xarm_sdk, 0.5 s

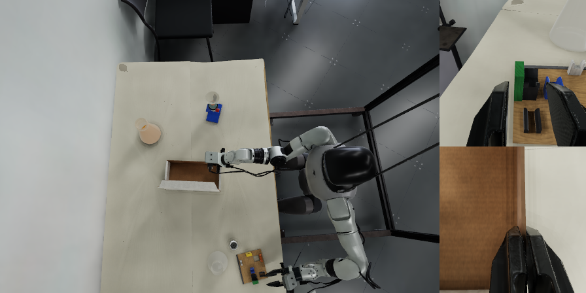R 440 -123 36, 64 -8 -76, -14 -99 -1, 2. L 250 386 68, 96 12 -27, 13 -99 1, 27. Camera 417 89 1143, -2 -25 -97, -100 10 0
right.set_servo_cartesian([440.2, -122.6, 35.5, -179.4, -40.2, -8.4])
right.set_gripper_position(24)
left.set_servo_cartesian([249.7, 386.2, 68.3, 178.4, -74.4, 8.9])
left.set_gripper_position(278)

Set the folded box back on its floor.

right.set_servo_cartesian([455.8, -119.3, 40.2, -180.6, -41.4, -9.3])
right.set_gripper_position(0)
left.set_servo_cartesian([249.3, 386.4, 67.9, 178.4, -74.3, 9.0])
left.set_gripper_position(286)
